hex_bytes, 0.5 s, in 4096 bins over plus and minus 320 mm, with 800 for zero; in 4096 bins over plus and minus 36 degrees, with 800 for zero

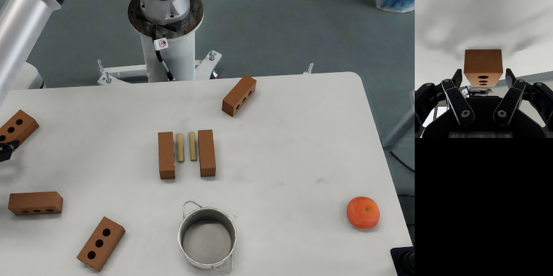R -486 942 495, 39 71 59, -83 -1 56, 75. Camera 973, 2 88 47, 100 -2 0

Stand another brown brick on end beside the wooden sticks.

7FD8037FB8057FE7F8DA5
